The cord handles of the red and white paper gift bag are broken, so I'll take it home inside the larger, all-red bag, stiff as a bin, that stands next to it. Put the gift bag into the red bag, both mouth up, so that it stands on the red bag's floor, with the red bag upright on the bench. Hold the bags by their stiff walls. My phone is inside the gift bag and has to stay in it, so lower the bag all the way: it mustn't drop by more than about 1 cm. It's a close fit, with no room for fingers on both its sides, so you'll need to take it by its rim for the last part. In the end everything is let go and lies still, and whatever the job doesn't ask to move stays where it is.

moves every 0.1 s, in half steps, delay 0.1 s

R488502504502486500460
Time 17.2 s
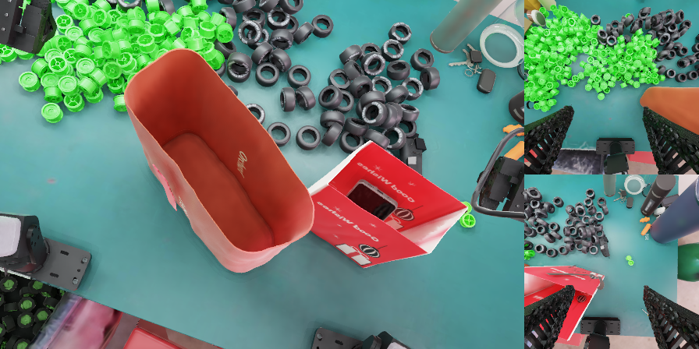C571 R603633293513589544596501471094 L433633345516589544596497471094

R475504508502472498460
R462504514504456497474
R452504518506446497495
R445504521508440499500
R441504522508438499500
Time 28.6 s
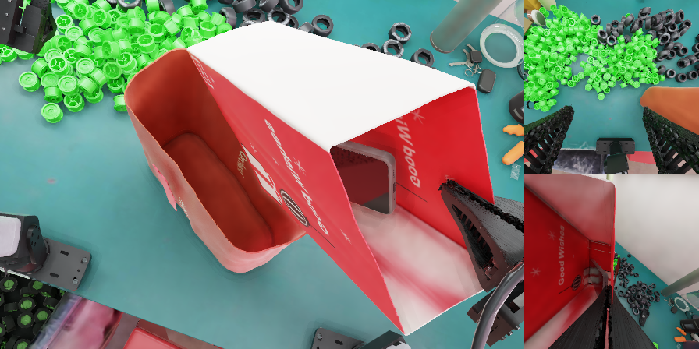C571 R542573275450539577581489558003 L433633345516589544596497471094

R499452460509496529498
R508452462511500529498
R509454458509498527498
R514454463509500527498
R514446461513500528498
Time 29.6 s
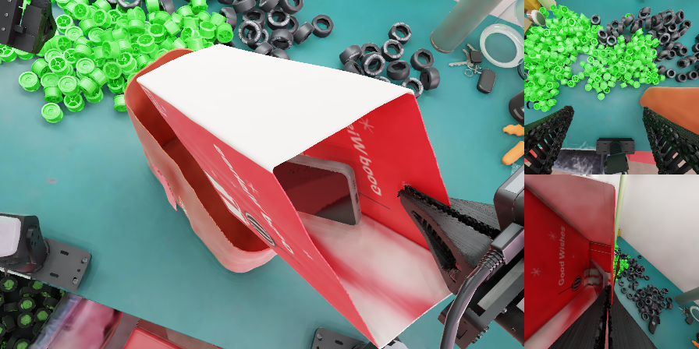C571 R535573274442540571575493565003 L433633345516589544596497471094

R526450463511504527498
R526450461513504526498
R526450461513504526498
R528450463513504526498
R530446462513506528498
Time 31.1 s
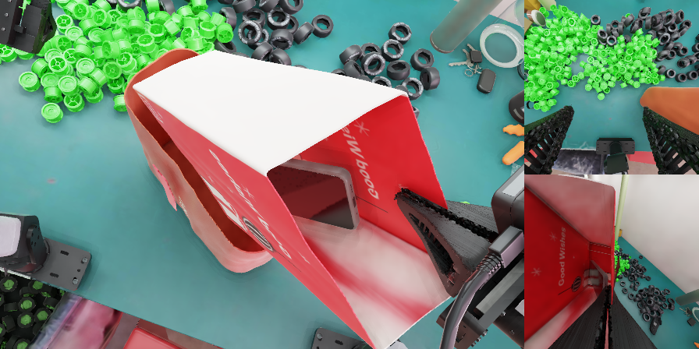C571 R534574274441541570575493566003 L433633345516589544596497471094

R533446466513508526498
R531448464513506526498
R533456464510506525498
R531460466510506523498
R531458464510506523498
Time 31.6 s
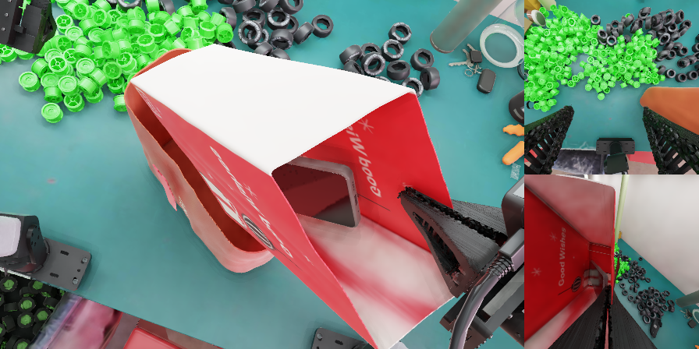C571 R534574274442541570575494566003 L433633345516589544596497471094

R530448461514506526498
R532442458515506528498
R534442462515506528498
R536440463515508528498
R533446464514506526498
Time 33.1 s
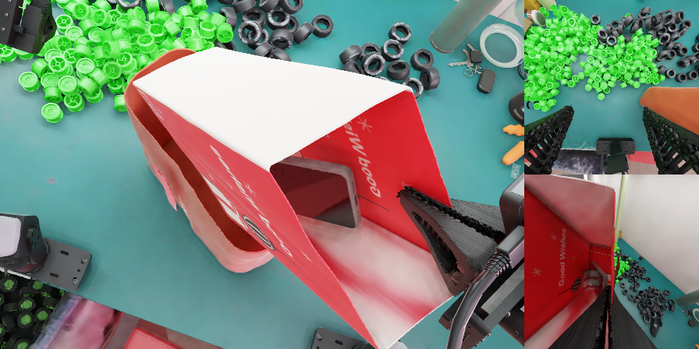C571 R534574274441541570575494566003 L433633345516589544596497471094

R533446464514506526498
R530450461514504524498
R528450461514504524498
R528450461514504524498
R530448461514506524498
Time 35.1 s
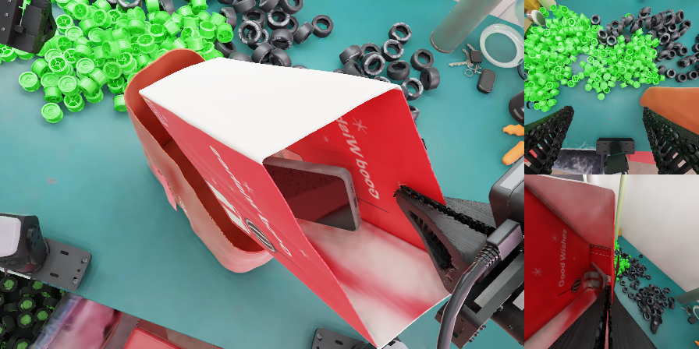C571 R534573274441540571575494566003 L433633345516589544596497471094

R532452462512506524498
R531460466510506523498
R531460466510508523498
R531456464512506522498
R535442464516508526498
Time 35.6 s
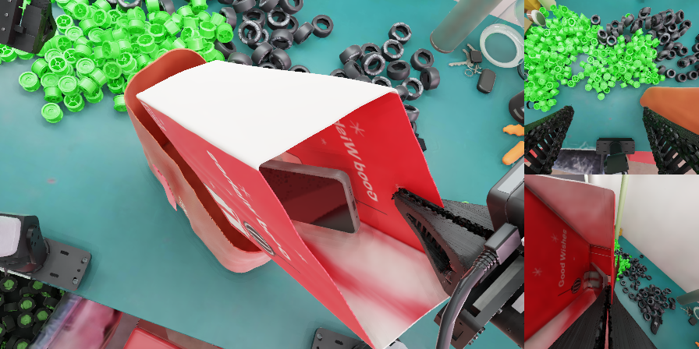C571 R534575274441542569574494567003 L433633345516589544596497471094

R536438463517508528498
R536440463517508528498
R533448466513508526498
R531454468512508524498
R531452468512508524498
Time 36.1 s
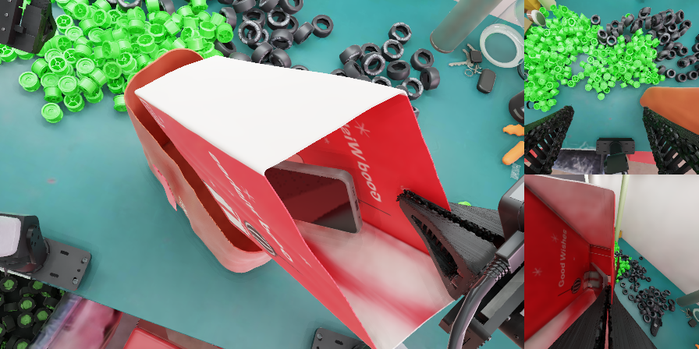C571 R534573273441540570574494566003 L433633345516589544596497471094

R531452468512508524498
R535442468515508528498
R535442468515508528498
R531442464515506528498
R526442461515502528498
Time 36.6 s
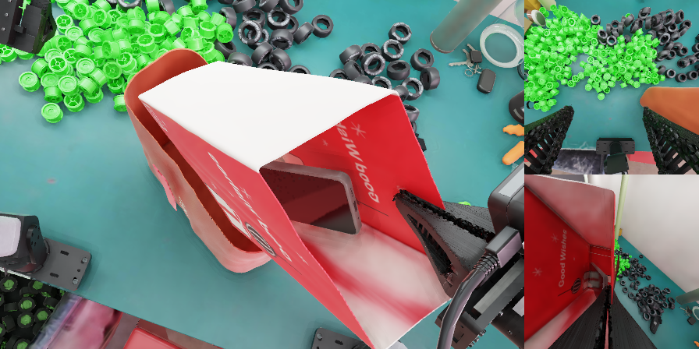C571 R534574274442541570575494566003 L433633345516589544596497471094

R523444466514502526498
R521448470513504526498
R516450473512502524498
R515452481510504525498
R511454484510504523498
R508458487508504521498
R508456487510504523498
R513456484510506523498
R517456479510506523498
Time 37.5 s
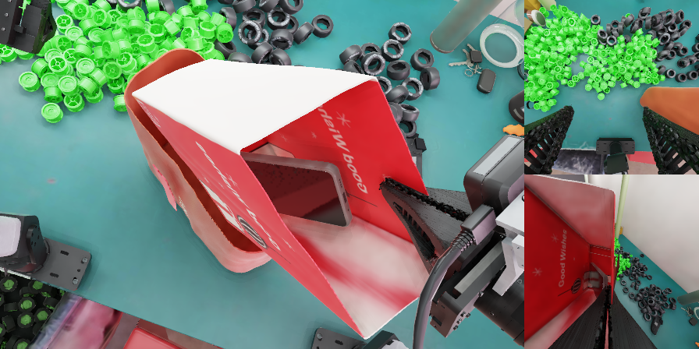C571 R532577277443546568574494567003 L433633345516589544596497471094

R519444479514506526498
R517444483513506526498
R514446487512506524498
R508448488512504524498
R510450486512504522498
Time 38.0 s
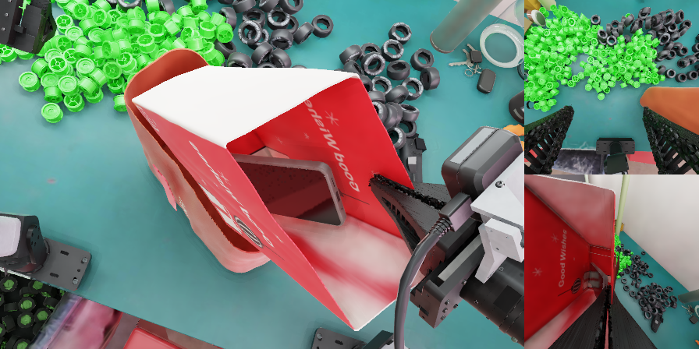C571 R530578279443547567574494567003 L433633345516589544596497471094

R515448479512504524498
R516444477512504524498
R518444475514504526498
R520444472514504524498
R523448470512504524498
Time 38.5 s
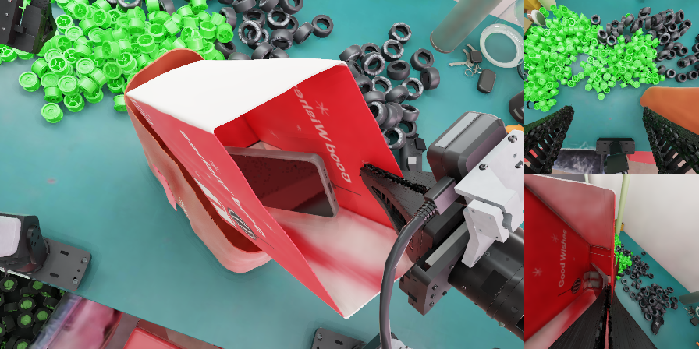C571 R529579280443549566574495567003 L433633345516589544596497471094

R525436467517504528498
R525440467514504526498
R523440468514504526498
R523442468514504526498
R525448467512504524498
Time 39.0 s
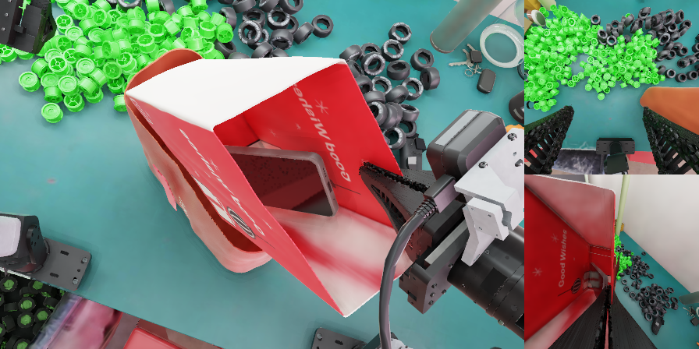C571 R529578280442547567574495567003 L433633345516589544596497471094

R523452468512504522498
R525448465512504524498
R525448465512504524498
R527446467514506524498
R525446465514504524498
R517454479510506523498 L500500500500500500460
R511460492508508521498 L500500500500500500460
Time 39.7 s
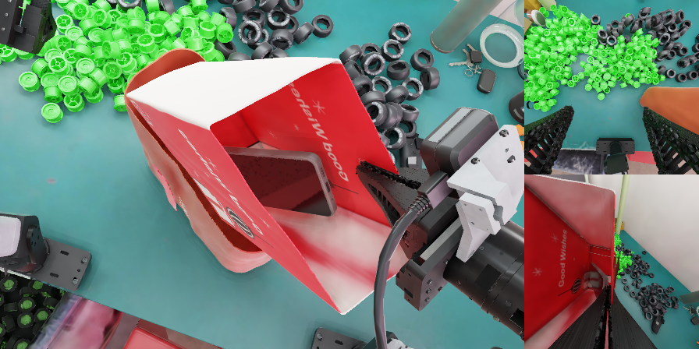C571 R528579281443549566574495567003 L433633345516589544596497471076

R499474508501510518498 L500500500500500500468
R488490524494510515498 L500500500500500500489
R480506536488512512498 L500500500500500500494
R480518538485514509498
R489502522490512514498
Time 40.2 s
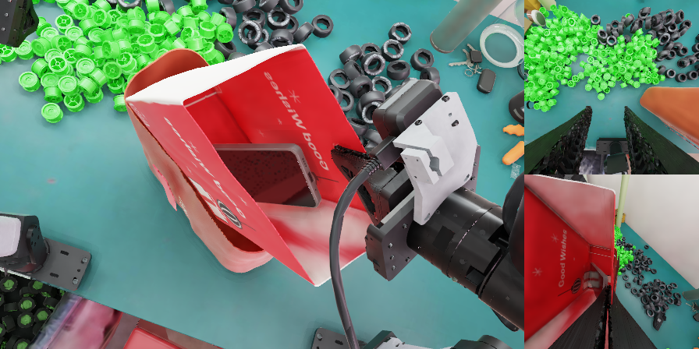C571 R524587288448559562575497566003 L433633345516589544596497471045

R490502516492512512498
R487504516490510512498
R488500512492510512498
R488518512489510508498 L511488484504508497500
R489530510487508506498 L525476467508516497500
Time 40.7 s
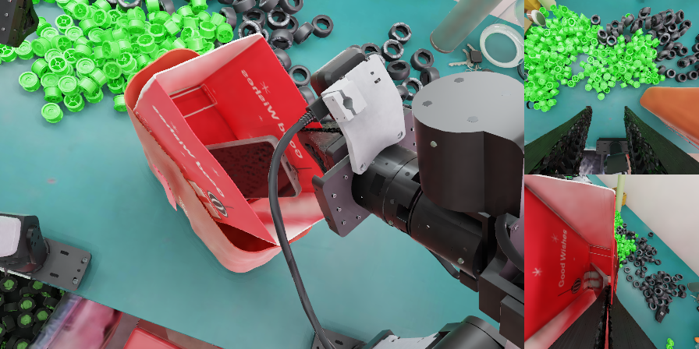C571 R519598295454570555576499565003 L433633345516589544596497471045

R493518505491508508498 L528472463507520495500
R489496508502508514498 L543460444511528494500
R484488513507508517498 L554452432513534492500
R482492515507508517498 L554452436513534492500
R475484522512508520498 L556450434513536492500
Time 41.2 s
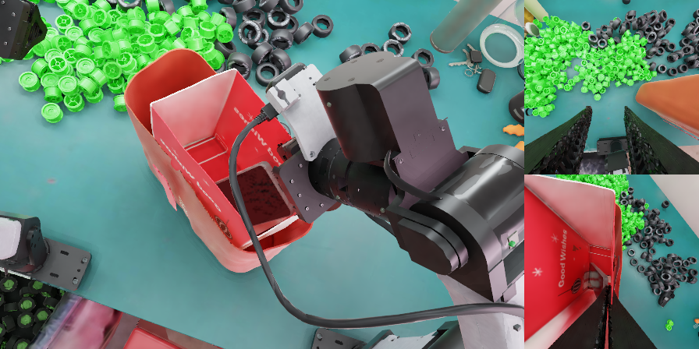C571 R519618296468587538577500564003 L440628338524585546591497458045

R467476532518508523498 L560452433511538492500
R467472532518508523498 L558458437509536492500
R465474534518508523498 L560458437509536494500
R465474536518508523498 L564458437509536494500
R464478538518508521498 L559462441507532495500
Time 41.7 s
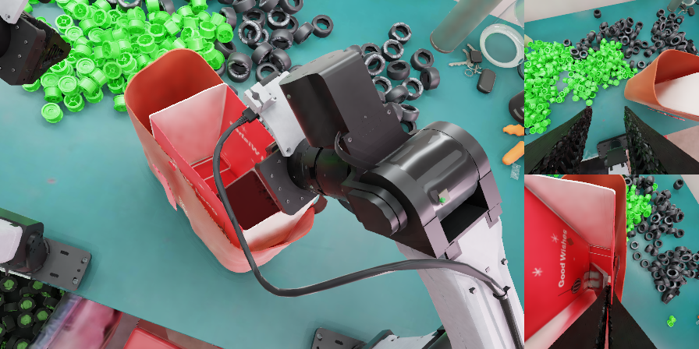C571 R517627298472590533577501564003 L453621329537582544578498438045

R464478538518508521498 L558466448508528497500
R462476541518508523498 L561470453506526499500
R464472538518508523498 L560474461504524499500
R467460534520508523498 L561482476503520504500
R468450530522506525498 L557492488501516506500
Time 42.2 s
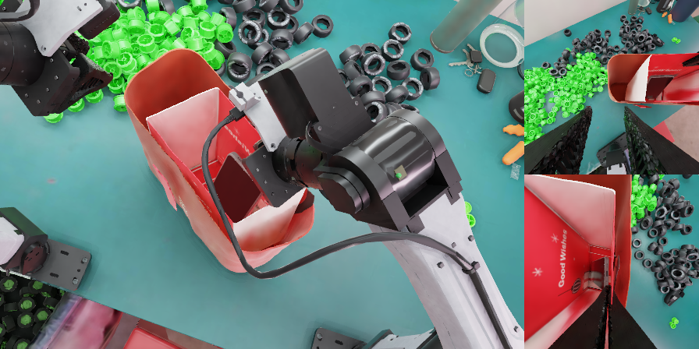C571 R515634301474592530577501564003 L467615319549579537561499421045

R472444525523508527498 L553496491499514506500
R475442522522508525498 L542496495501510506500
R477442520522508525498 L522494498
R477440520522508525498 L518496499501502504500
R477440520522508525498 L514498502501500504500
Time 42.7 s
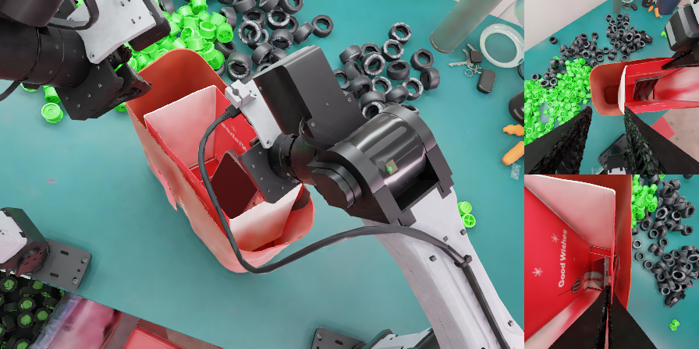C571 R514634302474592530577501564003 L476615318551580532553500415045

R477440520520508525498 L518498501501502504500
R477440520520508525498 L518500501501502504500
R477440520522508525498 L516498499501502504500
R477440520522508525498 L516498499501502504500
R477440520522508525498 L514498500
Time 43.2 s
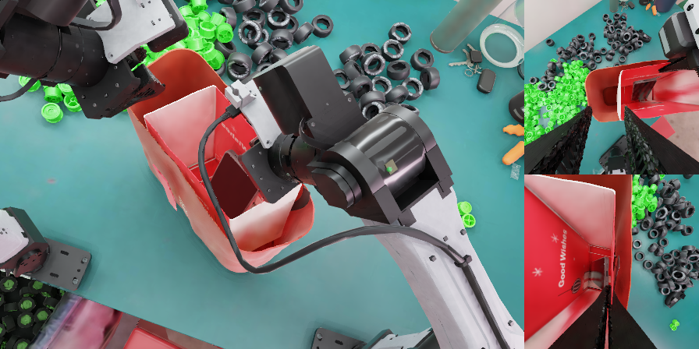C571 R514634302474592530577501564003 L481615318550581530550501413045

R477440520522508525498 L512500500501502504500
R477440520522508525498 L506500501
R479442518520506525498
R482444515520504521498
R485448509517502517498
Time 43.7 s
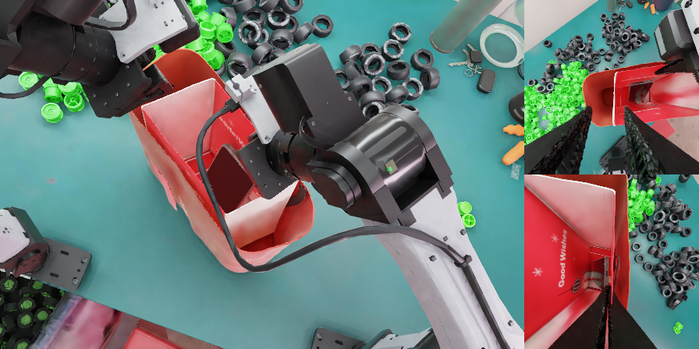C571 R513633304471590533579502562003 L483616318550582529549501413045

R490452504515500516498
R490452504515500516498
R490452504515500516498
R490452504515500516498
R490452504515500516498
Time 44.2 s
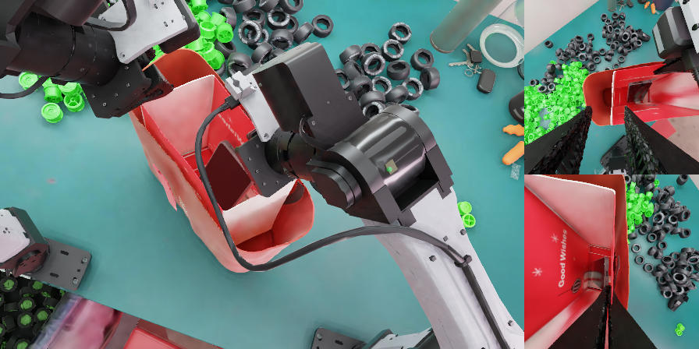C571 R513633304471590534579502561003 L482615318549582529549502413045

R490452504515500516498
R490452504516500513498
R492454501514498514498
R492458501514498512498
R494466501510498511498
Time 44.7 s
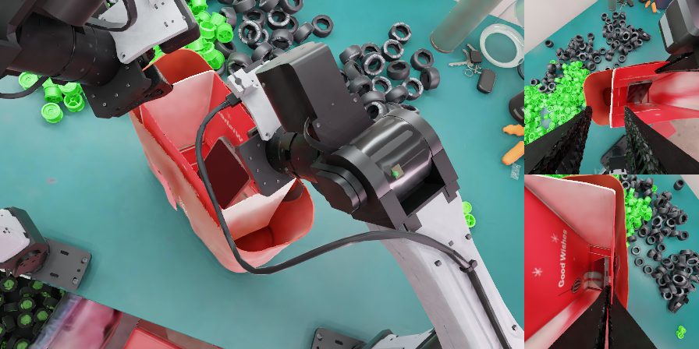C571 R512630304469588536579503561003 L482615318549582530549502413045

R494472501510498509498
R494474503507500507498
R494476503509500507498
R494476503509500507498
R494478501507500507498
R494478501507500507498
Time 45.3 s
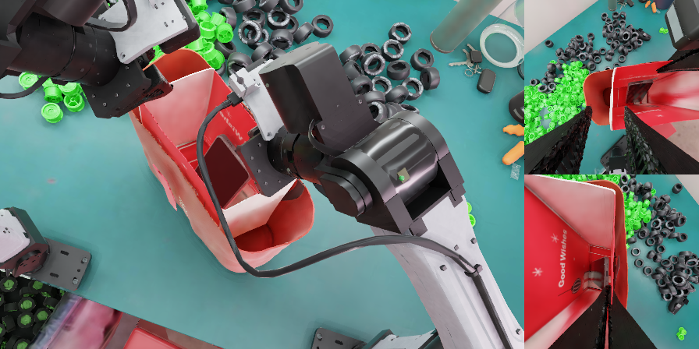C571 R512630304468587537579503561003 L482615318549582530549502413045

R494484501507500507498 L519516503495500507500
R494488503507500507498 L536530506494502511500
R496490503507500507498 L536534508492502513500
R494496501507498505498 L530536511492500513500
R494502501505498505498 L520526513496500511500
R494504501 L518520509498500511500
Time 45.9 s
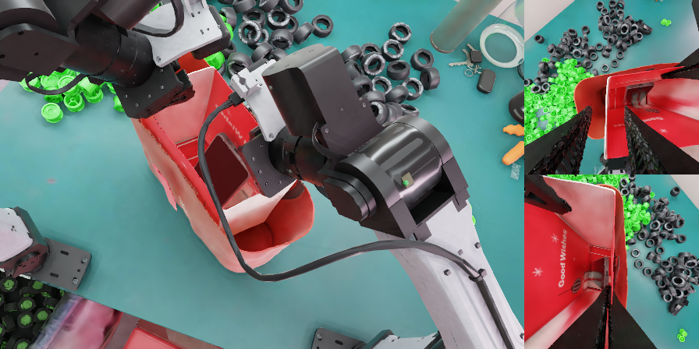C571 R512629304467586538579503561003 L489621320544587525547501412045

R494504503 L513520508498500511500
R494500503505498503498 L509516507497500509500
R494496501505498505498 L505516505497500507500
R496494501505500505498 L505512505497500507500
R496494501505498505498 L505514505497500507500
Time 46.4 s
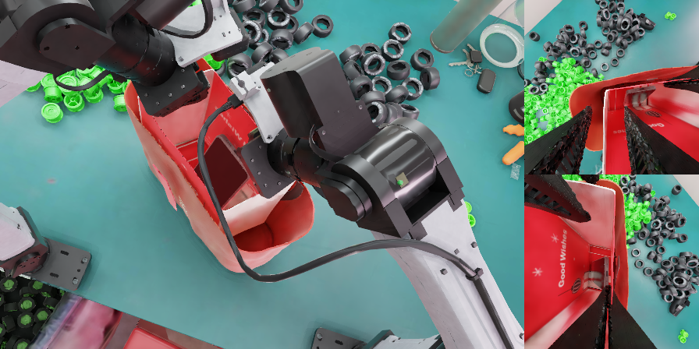C571 R512631304467587538579503561003 L492624321540589523547502412045

R496494501505498503498 L507516507497500509500
R494494501 L507518505495500509500
R494494501 L503512504497500507500
R494494501 L498508500
R494494501 L496506499
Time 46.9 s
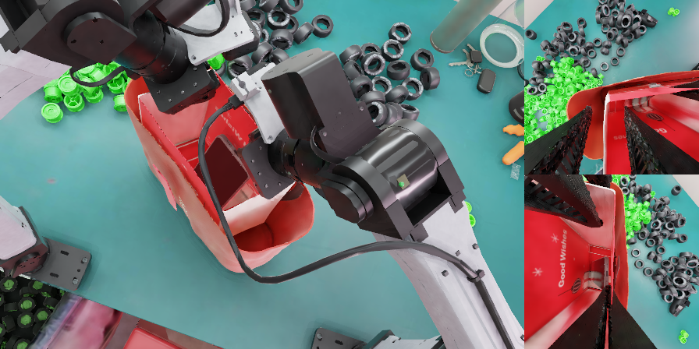C571 R512631304467586538579503561003 L494625322538590522546502411045

R494494501 L494504499
R494494503 L496504499
R494494503 L496504499
R496494503 L496504499
R496496503 L496504499
L496506499
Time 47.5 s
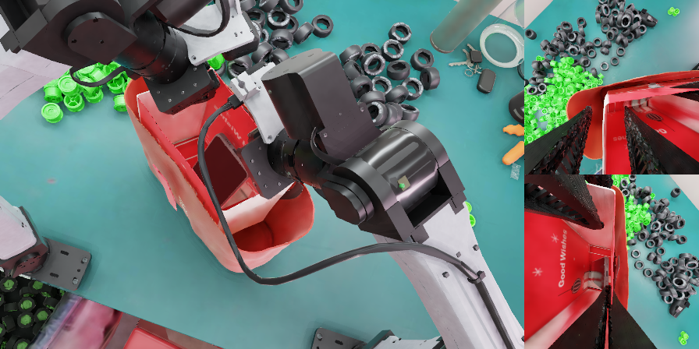C571 R512630304466586539579503562003 L494625322538590522546502411045

L496506499
L496506499
L496504499
L496504499
L496504499
L496504499
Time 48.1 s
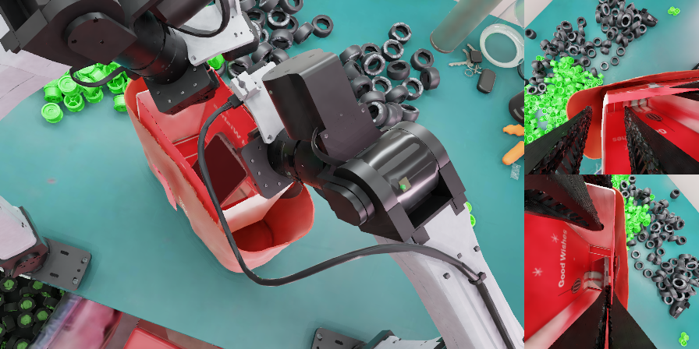C571 R512630304466585539579503562003 L494626322537590522546502411045

L496504499
L496504501
L498504500
L498504500
L498504500
L496504501
L498504500
L498504500
L498504500
L498504500
L498504500500500502460
L498504500500500502460
L498504500498500502475
L498504500
hold
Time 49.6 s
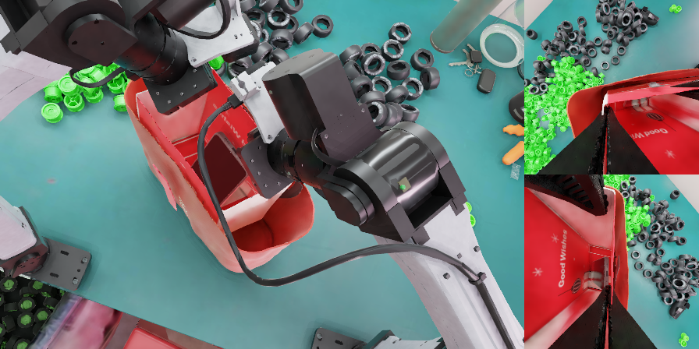C571 R512630304466585540579503562003 L494626322537590522545504411003

hold
hold
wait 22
R505484495505500505516 L509498490490500489498
R511466490512502510516 L518494485483500481498
R530448483519502515512 L521492482482500479498
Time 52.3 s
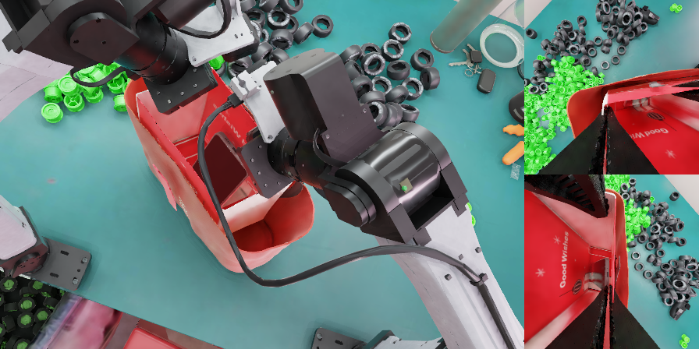C571 R511625305460580544578504563018 L494627323536591520549500413003

R555462477514504510500 L529482477488508476498
R550502486 L524476488498510478498
R564530497494506491500 L527484489505510481498
R581556511489508482500 L532490483509514480498
R579572513484508478500 L532488483511514480498
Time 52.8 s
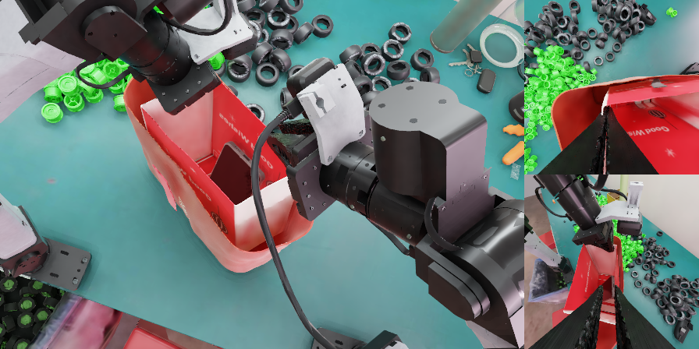C571 R518608300446563557576507564018 L495632321537592512552490415003

R581570509484506478500 L529488481515512479498
R580570507484502478500 L529484479518510477498
R562578510480504477500 L531494481522510474498
R540580508478502475500 L536500484522510474498
R519582507474502476500 L538506487522510472498
